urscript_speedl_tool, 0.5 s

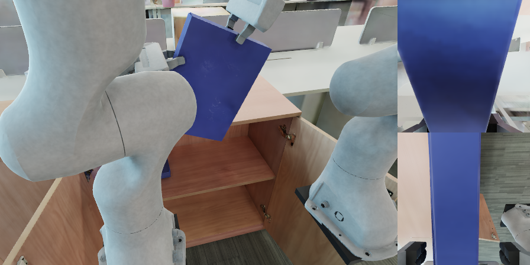R 89 163 637, -50 86 -11, 23 0 -97, 71. L -52 214 612, 96 -12 24, -25 0 97, 35. Camera 941, 0 59 80, 100 0 0

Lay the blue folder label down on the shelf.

speedl(in_tool([0.000, 0.000, 0.005, 0.00, -0.01, 0.00]), a=5) # right
rq_move(64) # right
speedl(in_tool([0.000, 0.000, 0.000, 0.00, 0.00, 0.00]), a=5) # left
rq_move(255) # left
